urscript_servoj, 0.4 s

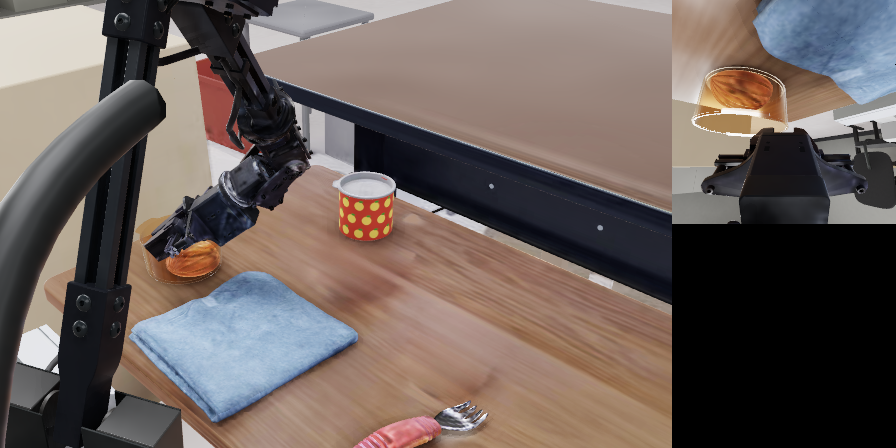R joints 23 23 21 54 68 41, 218 232 54, -48 64 -61, -80 -60 0, 20. Camera -120 -294 418, 65 57 -50, 66 -75 0
servoj([0.4010, 0.4077, 0.3718, 0.9390, 1.1932, 0.7224])
rq_move(165)

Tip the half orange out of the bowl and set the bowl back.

servoj([0.3892, 0.4466, 0.3825, 0.9499, 1.1711, 0.6901])
rq_move(169)
